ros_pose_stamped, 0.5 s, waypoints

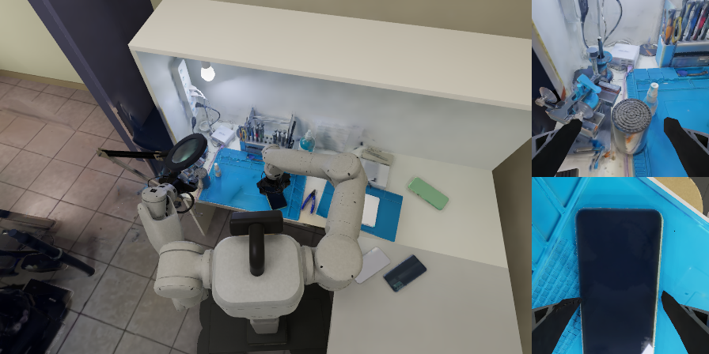R 444 -64 23, -1 0 -100, -28 96 0, 82. L 465 294 163, 79 -23 -57, -29 -96 -2, 82. Camera -200 -25 1215, 52 0 -85, -4 -100 -2
right_pose: {position: {x: 0.4438, y: -0.0643, z: 0.0233}, orientation: {x: 0.142, y: -0.990, z: -0.001, w: 0.004}}
right_gripper: {position: 0.0815}
left_pose: {position: {x: 0.4653, y: 0.2937, z: 0.1630}, orientation: {x: 0.874, y: -0.137, z: 0.462, w: 0.060}}
left_gripper: {position: 0.0822}

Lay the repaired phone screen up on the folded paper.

right_pose: {position: {x: 0.4440, y: -0.0655, z: 0.0118}, orientation: {x: 0.141, y: -0.990, z: 0.000, w: 0.003}}
right_gripper: {position: 0.0822}
